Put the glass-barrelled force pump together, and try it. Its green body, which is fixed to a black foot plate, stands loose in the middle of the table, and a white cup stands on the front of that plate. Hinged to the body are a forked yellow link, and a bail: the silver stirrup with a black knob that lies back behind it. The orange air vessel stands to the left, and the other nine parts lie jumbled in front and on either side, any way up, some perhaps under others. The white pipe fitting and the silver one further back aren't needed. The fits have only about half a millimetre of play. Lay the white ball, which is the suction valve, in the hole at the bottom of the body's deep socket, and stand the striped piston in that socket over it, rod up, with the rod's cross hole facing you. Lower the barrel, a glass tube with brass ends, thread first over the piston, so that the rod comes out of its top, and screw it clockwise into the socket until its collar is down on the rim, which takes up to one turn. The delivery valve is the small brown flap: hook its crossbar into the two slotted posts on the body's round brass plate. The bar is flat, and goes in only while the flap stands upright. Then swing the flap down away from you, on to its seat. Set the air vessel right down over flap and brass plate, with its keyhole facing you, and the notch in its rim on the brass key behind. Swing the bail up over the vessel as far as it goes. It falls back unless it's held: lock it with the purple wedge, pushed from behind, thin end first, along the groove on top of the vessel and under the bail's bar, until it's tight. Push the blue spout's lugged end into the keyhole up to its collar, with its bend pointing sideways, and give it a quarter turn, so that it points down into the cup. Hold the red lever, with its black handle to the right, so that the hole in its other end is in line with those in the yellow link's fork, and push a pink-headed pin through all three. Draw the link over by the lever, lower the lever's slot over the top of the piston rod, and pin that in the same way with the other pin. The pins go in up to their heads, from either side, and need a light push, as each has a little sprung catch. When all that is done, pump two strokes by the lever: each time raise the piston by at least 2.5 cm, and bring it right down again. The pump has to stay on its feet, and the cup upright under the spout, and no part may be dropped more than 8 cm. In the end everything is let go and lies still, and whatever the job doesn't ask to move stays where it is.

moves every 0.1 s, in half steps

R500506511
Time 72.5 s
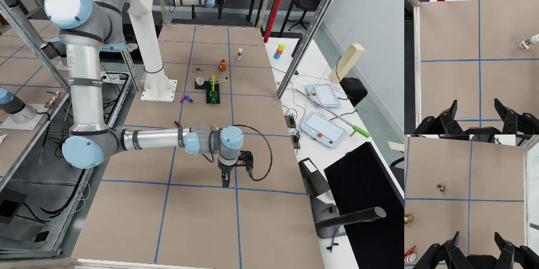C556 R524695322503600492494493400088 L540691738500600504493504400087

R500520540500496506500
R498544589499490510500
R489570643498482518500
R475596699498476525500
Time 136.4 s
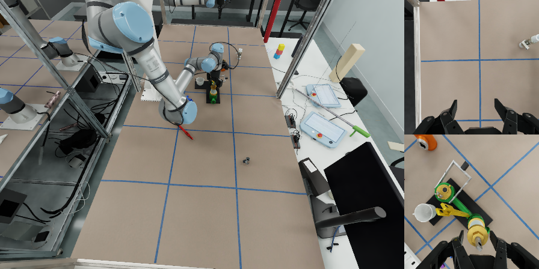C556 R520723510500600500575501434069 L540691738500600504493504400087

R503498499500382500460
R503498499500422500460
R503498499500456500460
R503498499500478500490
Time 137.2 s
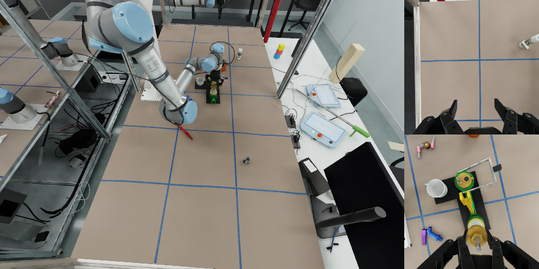C556 R520723510499600500596501472051 L540691738500600504493504400087

hold
hold
hold
hold
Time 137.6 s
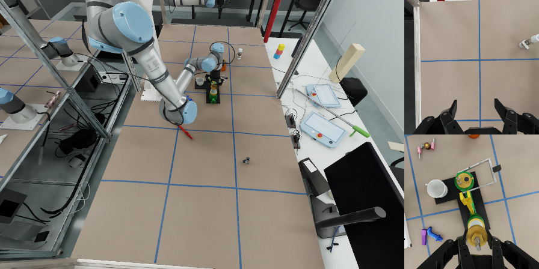C556 R520722510500600501596501472051 L540691738500600504493504400087

R503500499500526500490
R503500499498548499490
R501502498499592502490
R500502500499628502490
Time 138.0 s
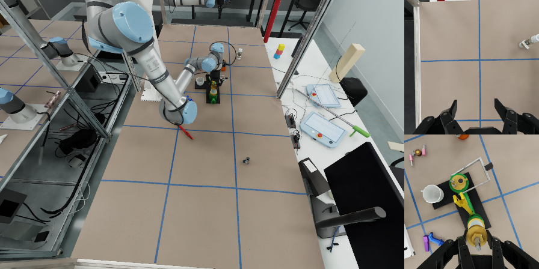C556 R520722510500600501592500460051 L540691738500600504493504400087

R500504500499656502490
R500504500499672502490
R498504499499680502490
R498504499499686502490
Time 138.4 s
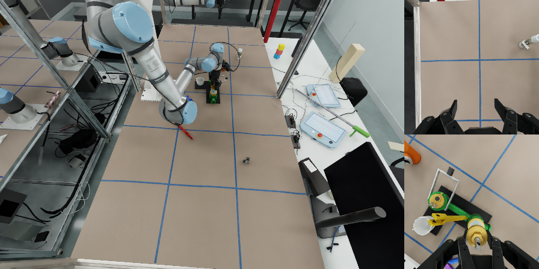C556 R521722510500600501542501409051 L540691738500600504493504400087

R498506499499690502490
R496506499499694502490
R496506499499698502490
R496508501499702502490
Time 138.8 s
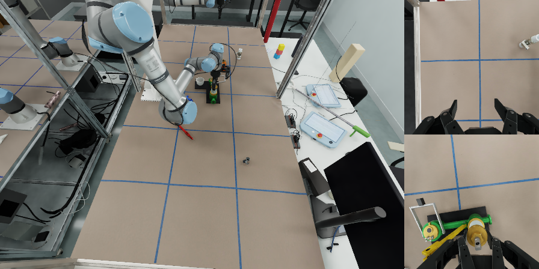C556 R521722510500600501473501404051 L540691738500600504493504400087

R496508501499708502490
R496508501499712502490
R496508501499716502490
R493508502499720502490
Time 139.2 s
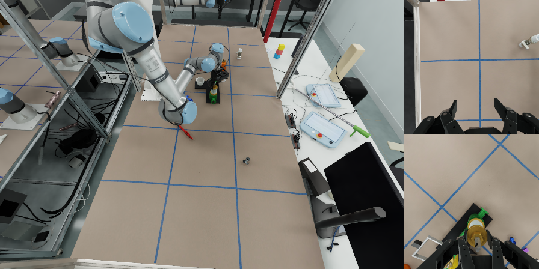C556 R521723510500600500417500444051 L540691738500600504493504400087

R495508502499726502490
R495508502501730503490
R495506502501734503490
R494506504501738503490
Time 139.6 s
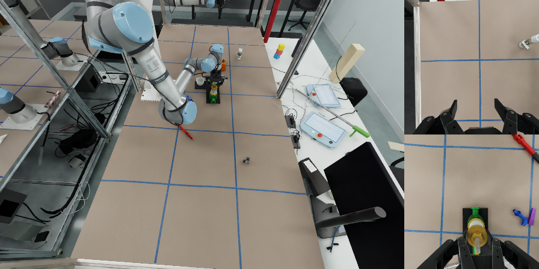C556 R521723509500600500401500512051 L540691738500600504493504400087

R494506504501744503490
R496504505501748503490
R500500500500500500490
R500500500500500500490
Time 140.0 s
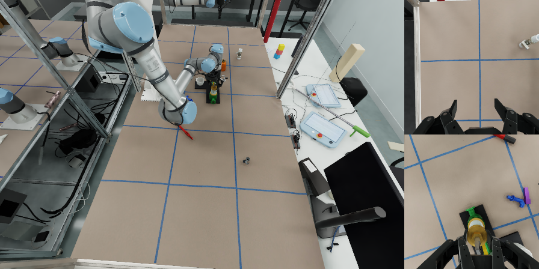C556 R521724509500600500408500539051 L540691738500600504493504400087

hold
hold
hold
hold
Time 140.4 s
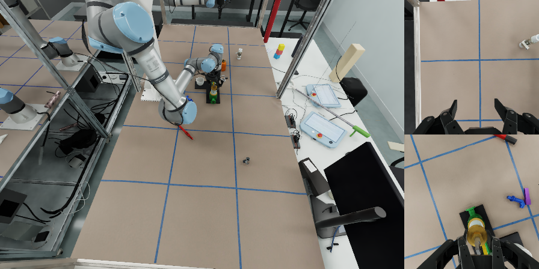C556 R521724509500600500408500538051 L540691738500600504493504400087

R500500500500500500516
R500500500500500500516
R500500500500500500516
R500500500500500500516
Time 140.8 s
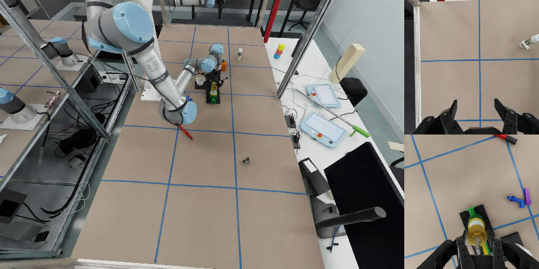C556 R521723509500600500408500538061 L540691738500600504493504400087

R498500499500500500511
hold
hold
hold
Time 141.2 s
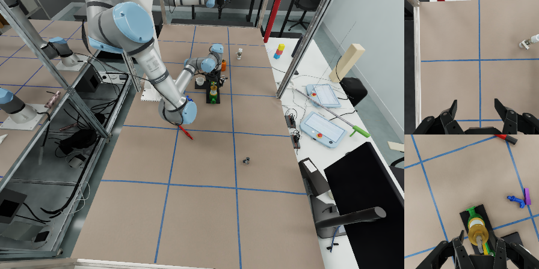C556 R521723509500600500408500538067 L540691738500600504493504400087

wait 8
R499502502
R499502504
R498504506
R498504506
R499502504
hold
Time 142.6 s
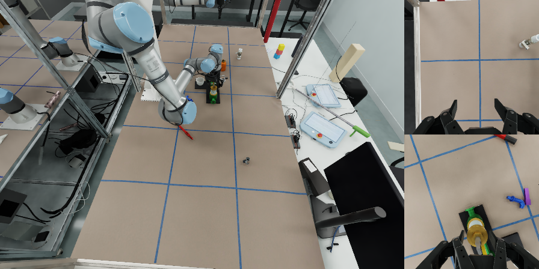C556 R520724510500600500408500538067 L540691738500600504493504400087

R501500503499500502460
R501500503499500502460
R501500503499500502460
hold
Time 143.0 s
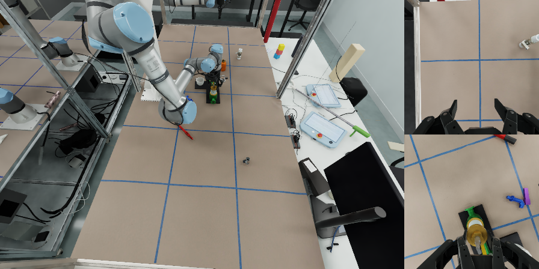C556 R520724510500600500408500538052 L540691738500600504493504400087

R500498500500500500460
R501498498500500500460
R501498498500500500460
R501498498500500500460
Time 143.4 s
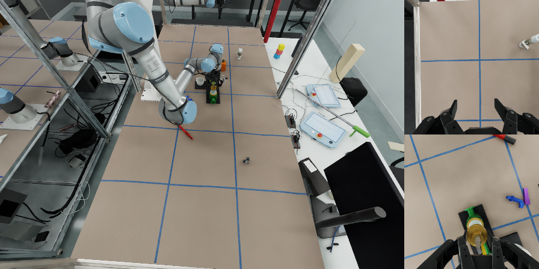C556 R520724510499600500408500538051 L540691738500600504493504400087

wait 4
R500500500500524500490
R500498500500548500490
R502500501500592500490
R502500501500628500490
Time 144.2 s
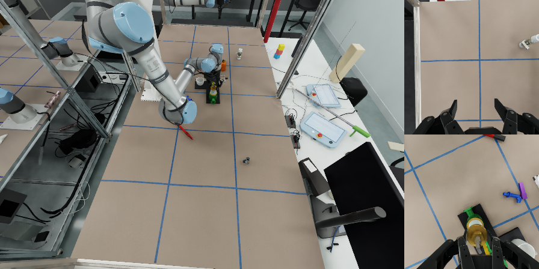C556 R520724510499600500416499554051 L540691738500600504493504400087

R502500501500656500490
R503502503500672500490
R500500500500500500490
R500500500500500500490
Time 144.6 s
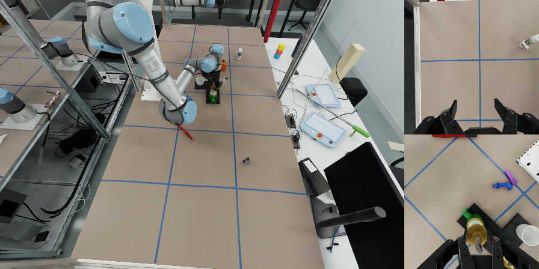C556 R520724510499600500433500575051 L540691738500600504493504400087

hold
hold
R500500500500500500515
R500500500500500500515
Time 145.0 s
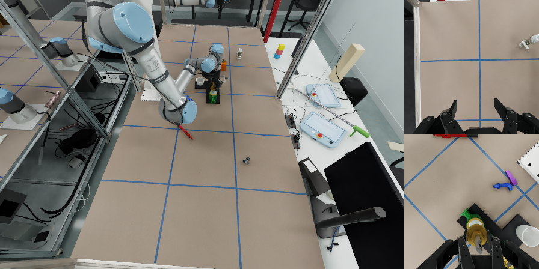C556 R520724510499600500432500574051 L540691738500600504493504400087

R500500500500500500515
R500500500500500500515
R500502500500500500511
hold
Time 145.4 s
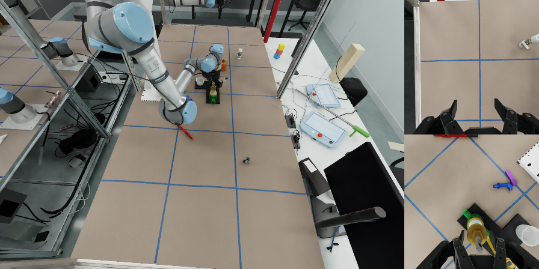C556 R520724510499600500432500574066 L540691738500600504493504400087

hold
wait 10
R501498498
R501498498501500498460
R501498498501500498460
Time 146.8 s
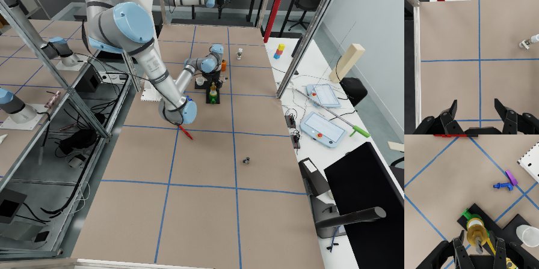C556 R520724509499600500432500574066 L540691738500600504493504400087

R500498500501500498460
hold
R500500500500500500460
R500500500500500500460
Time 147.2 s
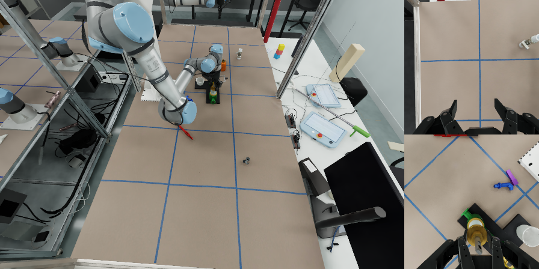C556 R520724509500600500432500574051 L540691738500600504493504400087

R500500500500500500460
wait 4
R500500500500524500490
R500498500500548500490
R500500500500592500490
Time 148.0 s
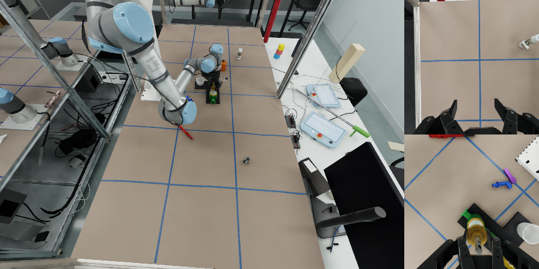C556 R520724509500600500436500577051 L540691738500600504493504400087

R500500500500628500490
R500500500500654500490
R502502501500672500490
R502500501500664500490
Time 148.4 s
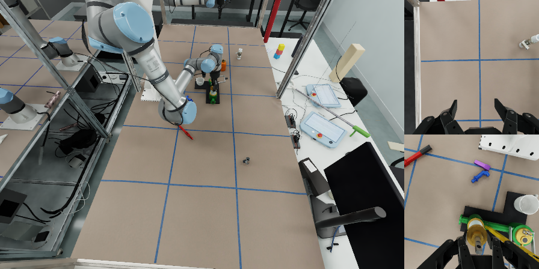C556 R519724509500600500492500600051 L540691738500600504493504400087

R504500501500652500490
R504500501500626500490
R504500501500602500490
R504500501500578500490
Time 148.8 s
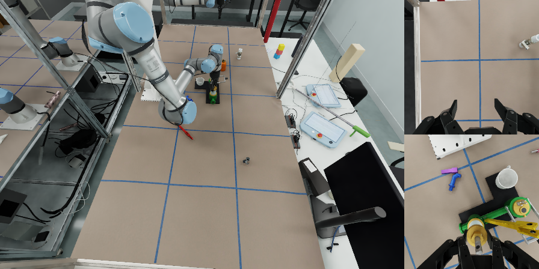C556 R519725509500600500546500589051 L540691738500600504493504400087

R504498499500562500490
R504498501500542500490
R502498501500526500490
R502498501500514500490
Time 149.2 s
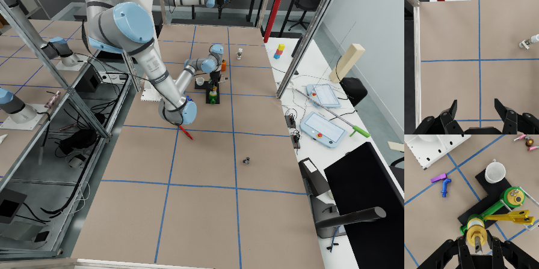C556 R520725509500600500563500578051 L540691738500600504493504400087

R502498501500506500490
hold
hold
hold
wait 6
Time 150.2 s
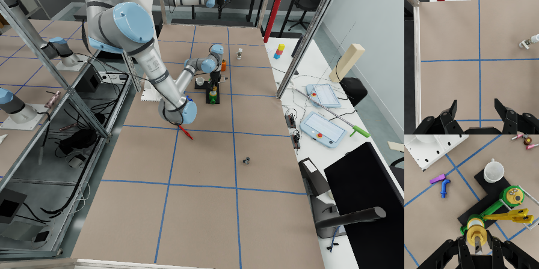C556 R520725509500600500565501576051 L540691738500600504493504400087

R502498501500500500515
R502498501500500500515
R502498501500500500515
R502498501501500498515
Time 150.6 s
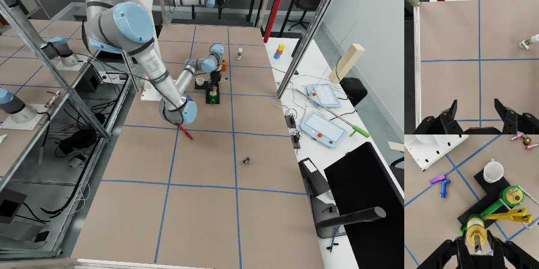C556 R520724510500600500565500576061 L540691738500600504493504400087

R502500501501500498511
R498504499
R497504497
R495506496
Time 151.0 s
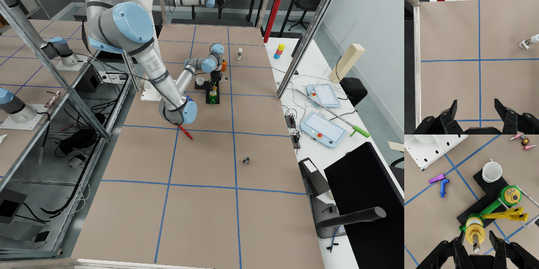C556 R520724510500600500565499576066 L540691738500600504493504400087

R494506498
R496504499
hold
hold
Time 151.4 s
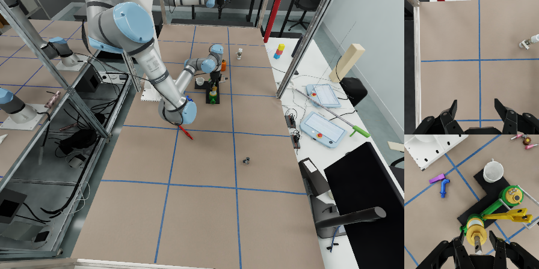C556 R520724509500600500565500576066 L540691738500600504493504400087

R500488500
R502476501
R502464501
R502454501
R504456501
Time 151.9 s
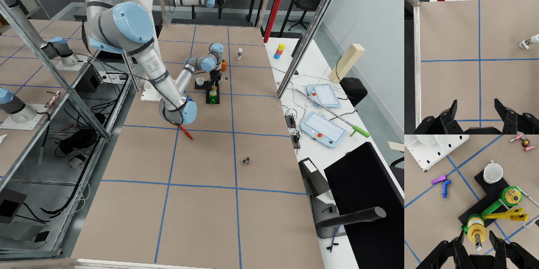C556 R519722509500600500565500576066 L540691738500600504493504400087

R504454501
R504454501
R504450501
R506448502
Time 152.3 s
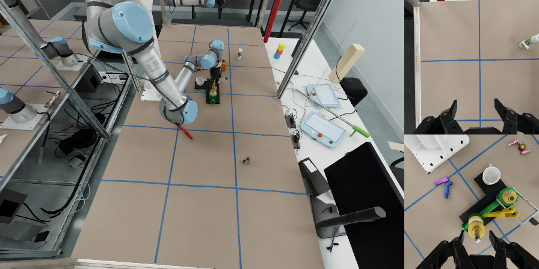C556 R519717509500600500565500576066 L540691738500600504493504400087

R506456502
R506468502
R503478503
R503486503
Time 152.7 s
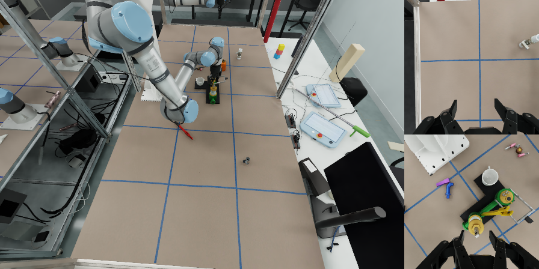C556 R520713509500600500565500576066 L540691738500600504493504400087

R503490503
R504492501
R504496501
hold
